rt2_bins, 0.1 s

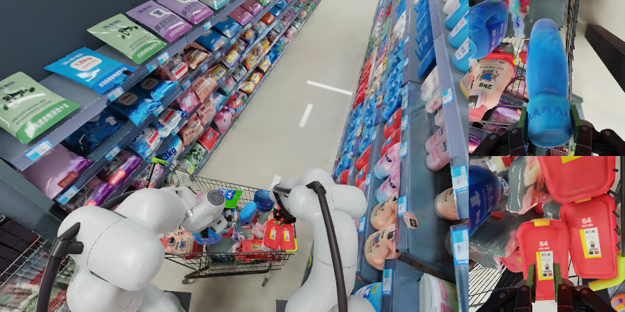R 471 -231 886, -17 26 -95, -28 -94 -20, 24. L 336 171 1066, 2 24 -97, -99 -15 -6, 53. Camera -77 6 2151, 63 3 -78, 7 -100 2

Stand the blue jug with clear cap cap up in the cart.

0 129 128 134 133 127 129 69 128 129 122 125 128 126 214
